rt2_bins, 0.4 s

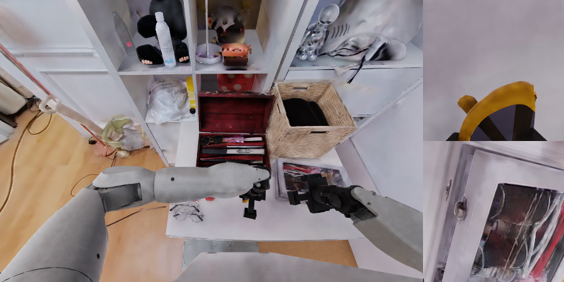R 325 -302 177, 34 -2 -94, 93 14 33, 80. L 333 -95 96, 0 0 -100, 21 98 0, 37. Base. Head 0 58. Camera 160 60 804, 53 0 -85, 0 -100 0

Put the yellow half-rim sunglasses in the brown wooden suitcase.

0 128 128 128 128 128 128 30 144 140 134 127 131 186 167 128 128 128 128 128
